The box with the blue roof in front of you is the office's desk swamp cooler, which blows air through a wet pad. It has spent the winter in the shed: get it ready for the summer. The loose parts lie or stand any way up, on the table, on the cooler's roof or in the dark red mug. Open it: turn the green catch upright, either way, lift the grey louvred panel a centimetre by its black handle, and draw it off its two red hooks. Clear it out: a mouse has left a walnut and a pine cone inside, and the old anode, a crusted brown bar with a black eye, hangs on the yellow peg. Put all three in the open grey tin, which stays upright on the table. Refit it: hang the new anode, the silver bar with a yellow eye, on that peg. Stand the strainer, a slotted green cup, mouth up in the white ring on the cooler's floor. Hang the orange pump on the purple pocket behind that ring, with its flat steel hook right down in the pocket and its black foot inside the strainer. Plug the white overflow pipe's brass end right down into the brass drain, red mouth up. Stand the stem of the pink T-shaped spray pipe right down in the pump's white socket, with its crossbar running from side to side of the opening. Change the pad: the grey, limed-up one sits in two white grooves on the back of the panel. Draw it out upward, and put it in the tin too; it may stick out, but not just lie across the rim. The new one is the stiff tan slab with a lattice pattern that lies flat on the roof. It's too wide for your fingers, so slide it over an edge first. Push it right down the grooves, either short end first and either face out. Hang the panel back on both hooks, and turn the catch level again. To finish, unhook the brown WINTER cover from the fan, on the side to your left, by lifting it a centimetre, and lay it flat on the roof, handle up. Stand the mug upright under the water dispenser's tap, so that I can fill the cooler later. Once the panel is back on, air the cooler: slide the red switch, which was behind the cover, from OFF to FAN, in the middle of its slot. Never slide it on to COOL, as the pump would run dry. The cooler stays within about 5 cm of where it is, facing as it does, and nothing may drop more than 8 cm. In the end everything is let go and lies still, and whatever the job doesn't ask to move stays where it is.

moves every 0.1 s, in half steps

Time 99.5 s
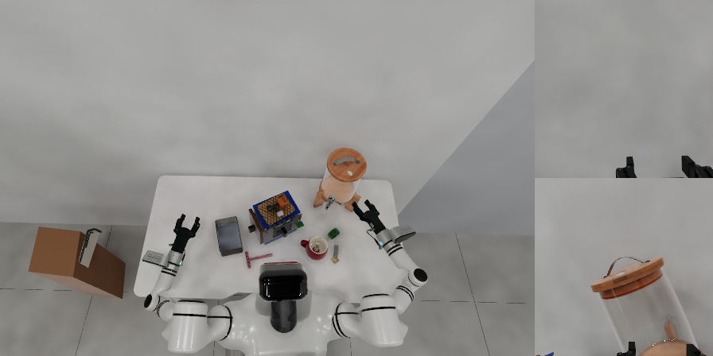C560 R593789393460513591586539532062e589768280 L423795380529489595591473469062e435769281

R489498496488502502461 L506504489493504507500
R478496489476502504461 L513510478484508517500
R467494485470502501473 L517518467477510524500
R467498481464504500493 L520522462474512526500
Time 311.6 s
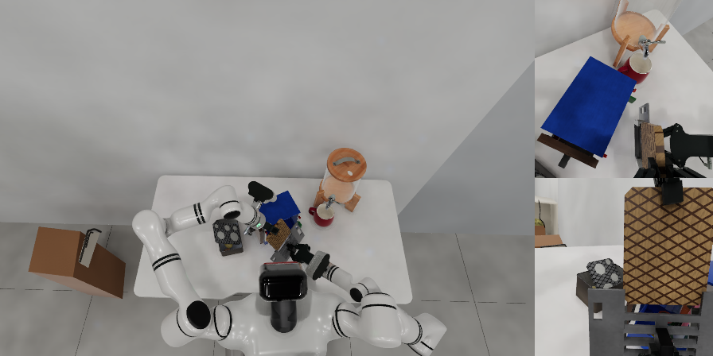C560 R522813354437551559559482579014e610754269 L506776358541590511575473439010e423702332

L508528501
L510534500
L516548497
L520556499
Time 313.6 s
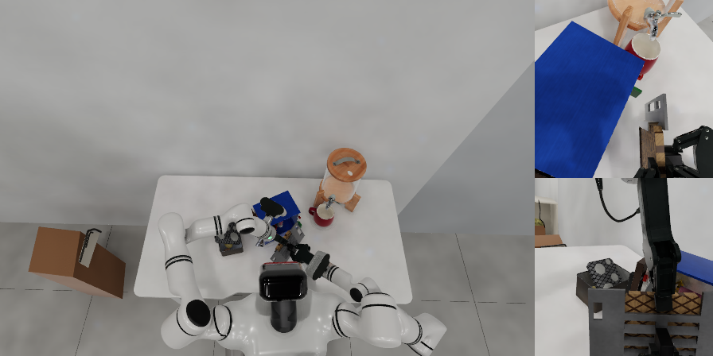C560 R522813354437551559559482579014e610754269 L515803357541590511574473439010e432720335

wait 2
L500500502500500500519
L500500502500500500519
L500500500500500500516
hold
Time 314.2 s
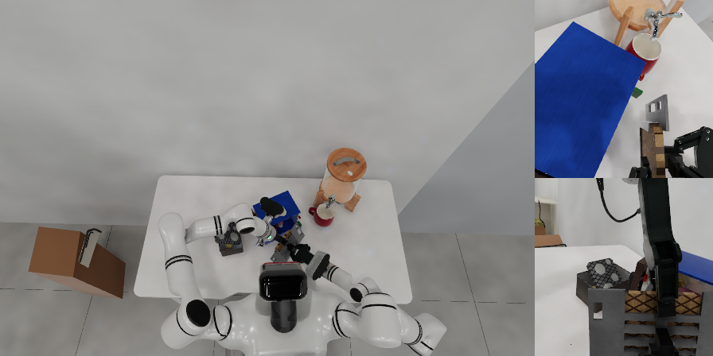C560 R522813354437551559559482579014e610754269 L515803358541590511575473439027e431720335

hold
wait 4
L486474498502502500500
L471448497
L472460502502500500500
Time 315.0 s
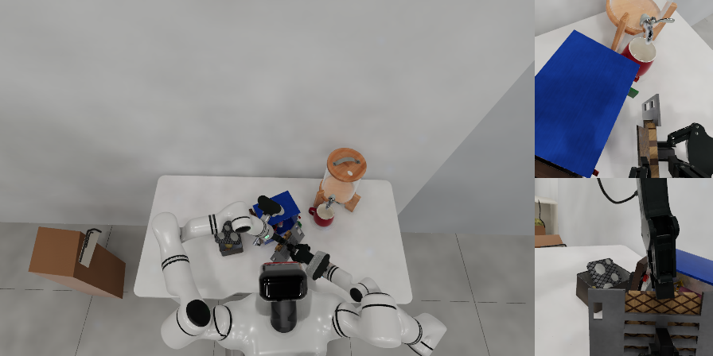C560 R522813354437551559559482579014e610754269 L513797357542590511574473438028e427717333

L456486493508506497500
L440500479513514492500
L428502481515512492500
R501502504503506504490 L425510500515512494500
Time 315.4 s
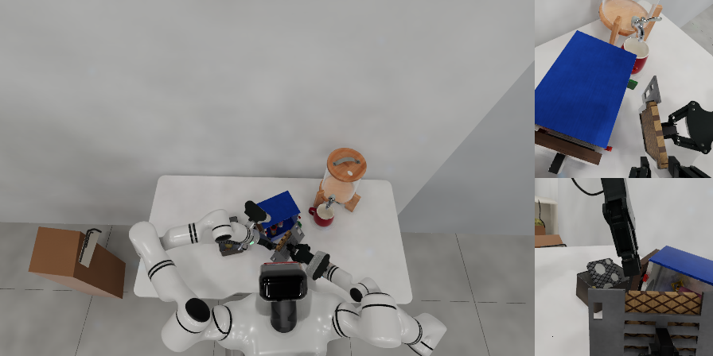C560 R522813355437550559560482578014e610754268 L502796353548586515565476428028e414717325

R500502510503512508490 L426518516517512493500
R499506508502514510490 L432520519515508494500e438526429
R498506511504516512490 L440522528515510494500e454528439
R498506512504520514490 L443528539515510494500
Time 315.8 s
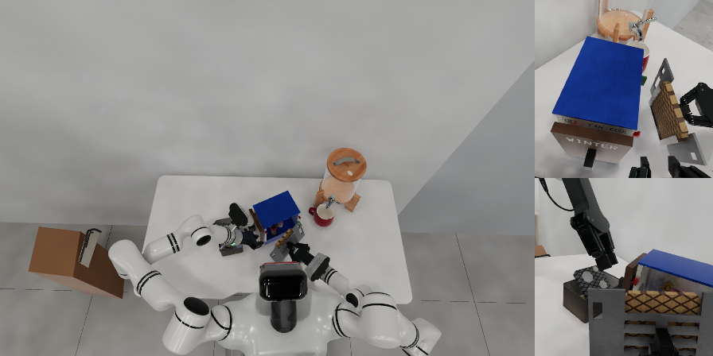C560 R522813357440544567569485571014e606756265 L490800358554582520555484418028e403721313

R498506514502522514490 L440530546515508496500
R498506514502520514490 L448528545516508497500
R498506514504520514490 L451528548516510497500
R498506514504520514490 L455528548516512497500
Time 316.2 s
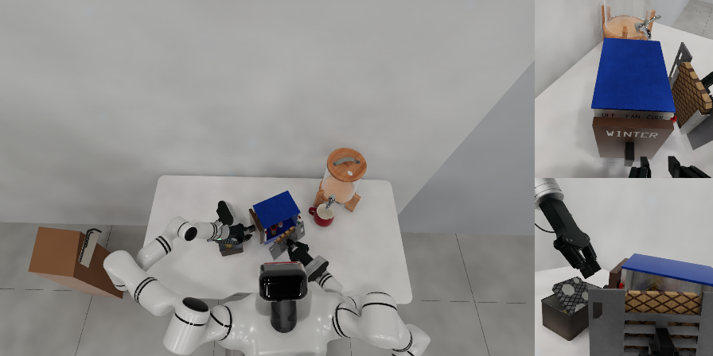C560 R522814360447536577580490560014e600760262 L479805369557578526546496411028e400726307

R499504506501512508490 L474518526506504497500
R499504508504514510490 L499526516502500498500
R498506512504518512490 L512534522506504499500
R496506511504518512490 L510536523504504499500
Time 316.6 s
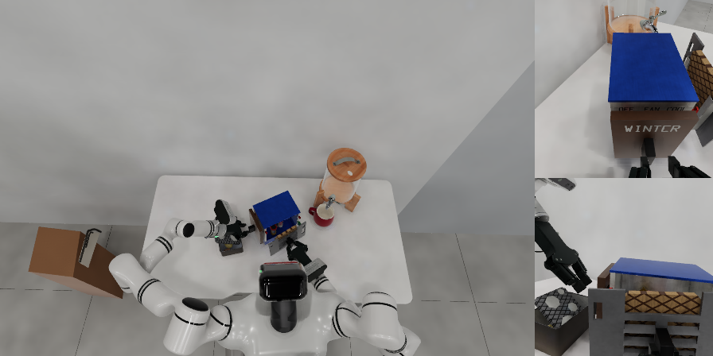C560 R521815362453530583586495550014e594763261 L478811374558576527543499410028e402731307

R497502509501512508490 L508522513
R494502513501506504490 L507508505
R493502517501504504490
R493502519
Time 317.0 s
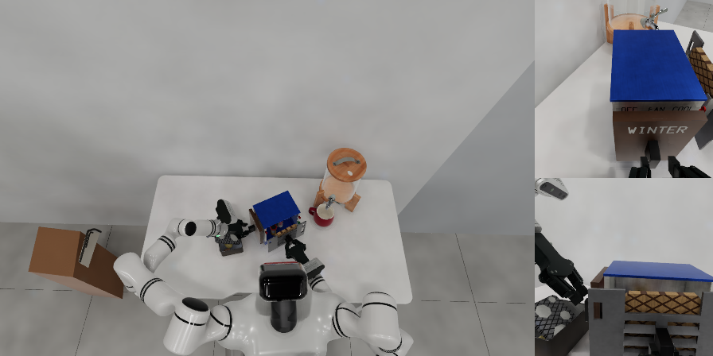C560 R520815365456528585589498546014e590765262 L479813375559576527543499410028e404733308

R493500517502502502490
R493500517502504502490
R492500515
R494500515500502502490
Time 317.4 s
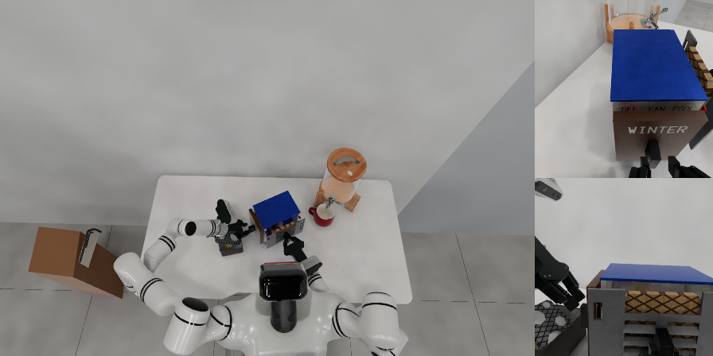C560 R519815368458527587590499544014e587766263 L479813375559576527543499410028e404733308

R496502513
R497502507
hold
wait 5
R495500507500502500490
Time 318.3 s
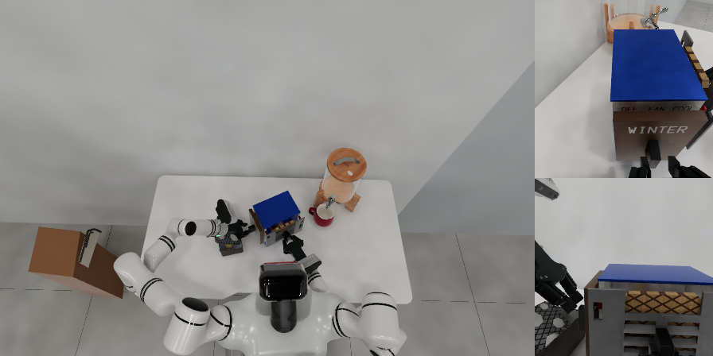C560 R518816369458527587590499544014e586767264 L479813375559576527543499410028e404733308

R492500515
R491500518
R493500517
R494500511
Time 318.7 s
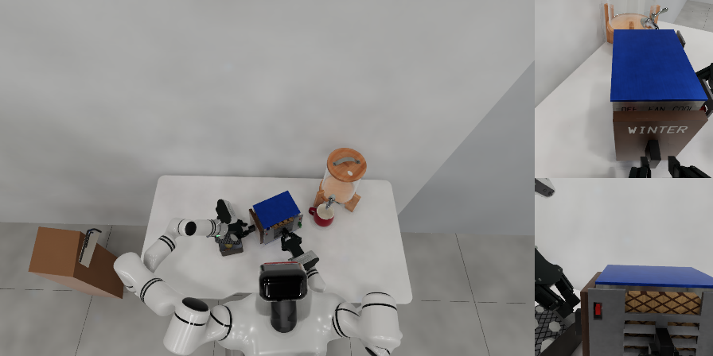C560 R517816372459527587590499543014e584768266 L479813375559576527543499410028e404733308

R496502511
R496506511
R495504509
R497506505e507502521
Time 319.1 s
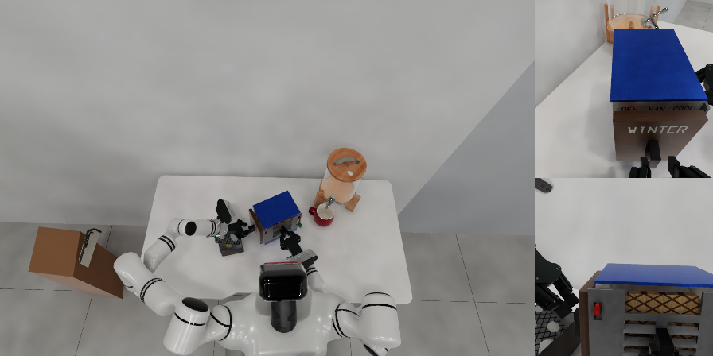C560 R516817374458527587590499543014e583769268 L479813375559576527543499410028e404733308

R500510502e510500523
R500510500
hold
hold
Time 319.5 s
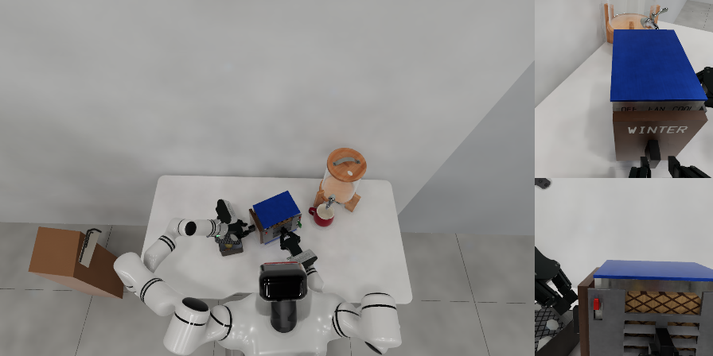C560 R516818374459527587590500543014e584769271 L479813375559576527543499410028e404733308

hold
hold
R500500500500500500515
R500500500500500500515
R500500500500500500513
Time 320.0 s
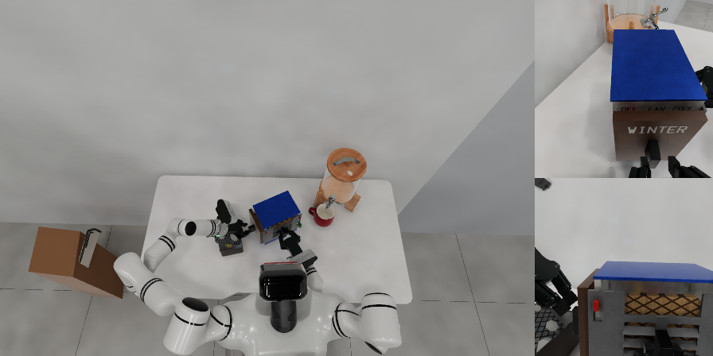C560 R516818374459526587590499543026e585769271 L479813375559576527543499410028e404733308

hold
hold
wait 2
R514494473
R528486449
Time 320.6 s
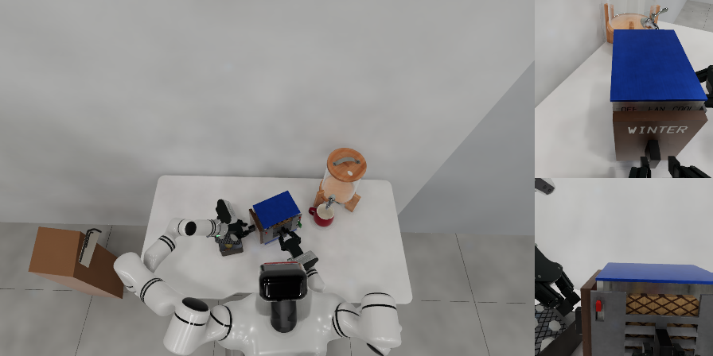C560 R517817371458526587590500543028e586768269 L479813375559576527543499410028e404733308

R526492457
R543500489507502503500
R560504511513500508500
R574508517516498501500
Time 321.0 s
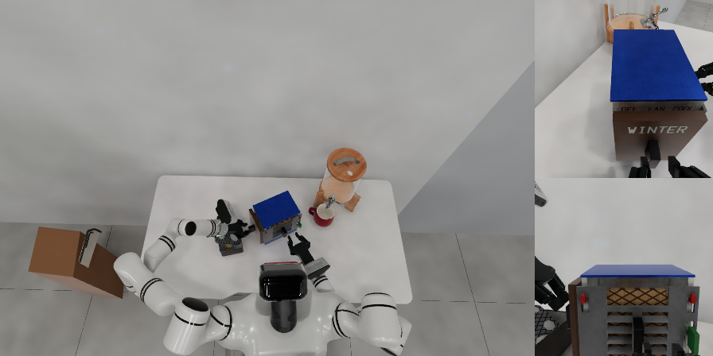C560 R527817369458520589591502542028e593765271 L479813375559576527543499410028e404733308

R553504528516498501500
R538504534514500502500
R528502534512498502500
R518502525509498503500
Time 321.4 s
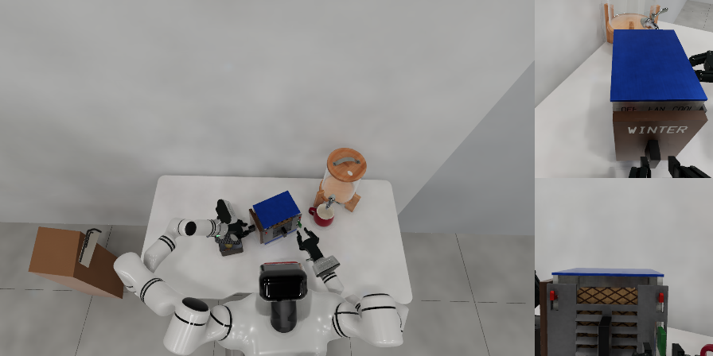C560 R536818375458512590591501542028e594766280 L479813375559576527543499410028e404733308

R503502522
R489500520
R489498518
R495502517
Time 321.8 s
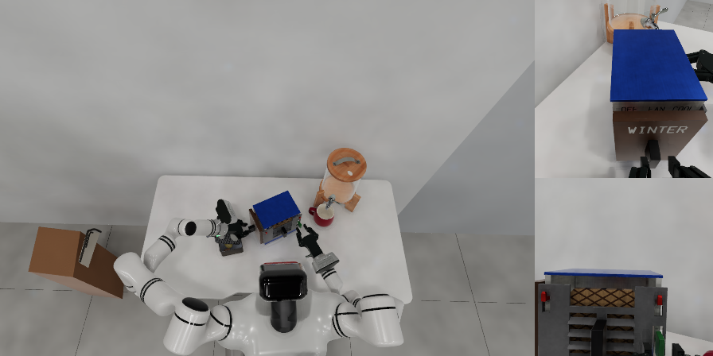C560 R535818379457511590590500543028e592766283 L479813375559576527543499410028e404733308

R494502515
R494502515
R494502515
R496502511
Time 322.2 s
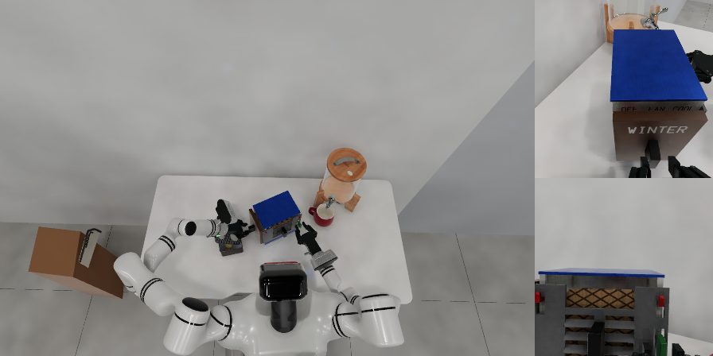C560 R534819381457511590590500543028e590767285 L479813375559576527543499410028e404733308

R497500505
R500502502
hold
hold
